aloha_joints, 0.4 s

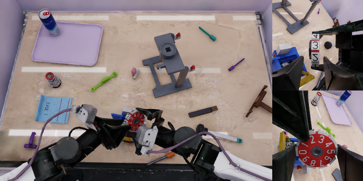R joints 61 64 24 31 -5 -30, 185 13 179, 41 90 -14, 83 -31 47, 75. L joints -61 41 19 14 -15 -35, 173 51 192, 71 -69 -14, -52 -64 56, 38. Camera 1 -10 907, 37 3 -93, 2 -100 -2
[-1.064, 0.707, 0.330, 0.246, -0.265, -0.619, 0.45, 1.062, 1.110, 0.426, 0.549, -0.091, -0.523, 0.88]

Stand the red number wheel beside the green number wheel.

[-1.058, 0.714, 0.341, 0.260, -0.245, -0.605, 0.45, 1.062, 1.110, 0.426, 0.549, -0.091, -0.523, 0.40]
